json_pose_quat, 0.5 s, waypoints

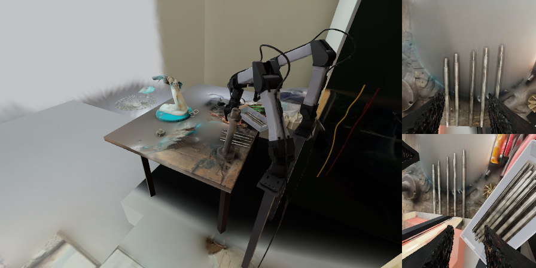R 323 -226 218, 24 42 -87, 19 -90 -38, 33. L 396 -24 145, 21 7 -98, 22 -97 -2, 48. Camera -78 815 645, 53 -64 -55, -77 -64 0
{"right": {"position": [0.323, -0.226, 0.218], "rotation": [0.206, -0.966, -0.071, -0.141], "gripper": 0.033}, "left": {"position": [0.396, -0.024, 0.145], "rotation": [0.022, -0.988, -0.110, -0.108], "gripper": 0.048}}

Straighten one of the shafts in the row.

{"right": {"rotation": [0.206, -0.966, -0.070, -0.141]}, "left": {"position": [0.399, -0.025, 0.158], "rotation": [0.016, -0.986, -0.111, -0.123], "gripper": 0.049}}
